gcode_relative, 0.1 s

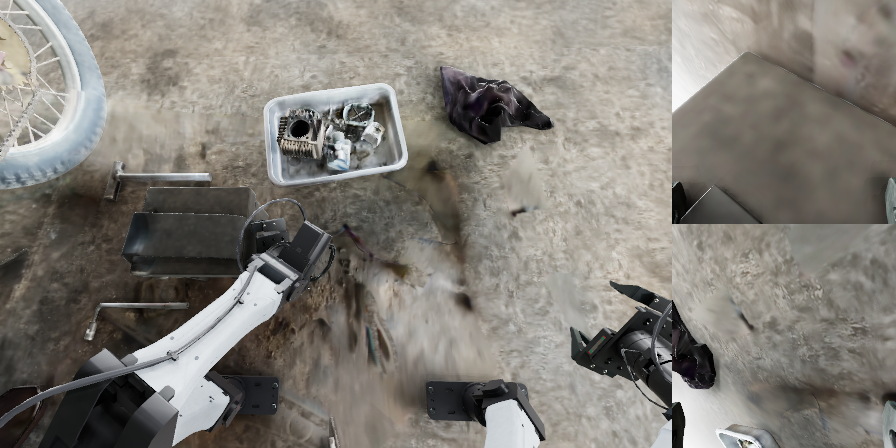R 174 -406 189, 57 -13 -81, -72 39 -57, 97. L 311 199 79, 51 53 -68, -80 0 -60, 97. Camera 157 3 726, 30 5 -95, 1 -100 -5

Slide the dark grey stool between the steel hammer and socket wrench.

T1 G91 G1 X0.0 Y0.0 Z0.0 A0.0 B0.0 C0.0 S98.1
T2 G91 G1 X-0.4 Y-5.2 Z-4.1 A-1.2 B0.6 C-0.7 S97.7
